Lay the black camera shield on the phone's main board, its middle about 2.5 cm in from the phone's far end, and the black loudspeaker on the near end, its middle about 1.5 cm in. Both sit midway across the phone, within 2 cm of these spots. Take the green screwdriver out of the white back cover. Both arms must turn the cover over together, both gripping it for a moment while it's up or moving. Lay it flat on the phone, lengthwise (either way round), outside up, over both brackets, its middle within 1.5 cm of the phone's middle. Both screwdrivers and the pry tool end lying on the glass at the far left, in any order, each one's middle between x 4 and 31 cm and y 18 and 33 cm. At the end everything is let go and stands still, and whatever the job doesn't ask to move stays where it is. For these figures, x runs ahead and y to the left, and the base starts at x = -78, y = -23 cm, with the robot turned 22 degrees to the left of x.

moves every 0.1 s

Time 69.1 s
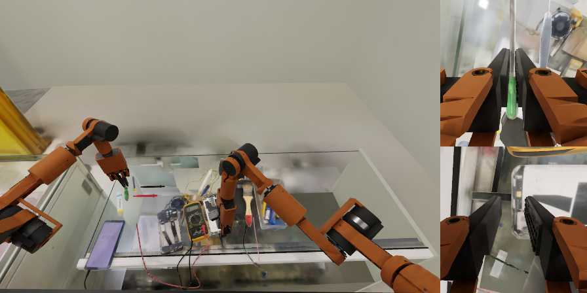C545 R501691326494599491472507596024e568629293 L396693377501600501593499538005e376615302 E500545

R500503500
R500503500
R500503500
R500503500
R500503500
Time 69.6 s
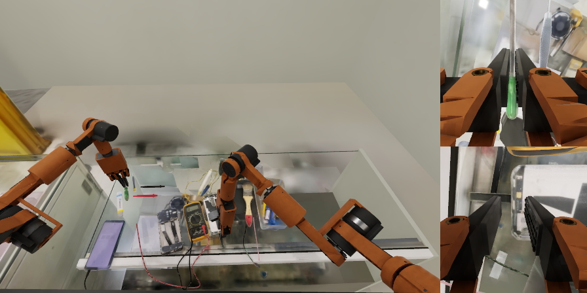C545 R501692326494599491472507596024e568629293 L396693377501600501593499538005e376615302 E500545

R500503500
R500504499
R500504499
R500500500
R500500500
R500501500
R501499500
R501498500
hold
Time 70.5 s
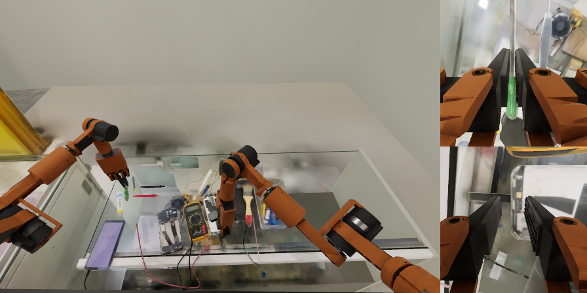C545 R501692326494599491472507596024e568629293 L396693377501600501593499538005e376615302 E500545

hold
hold
hold
R500500500500501500475
R500500500500501500475
R500500500500500500486
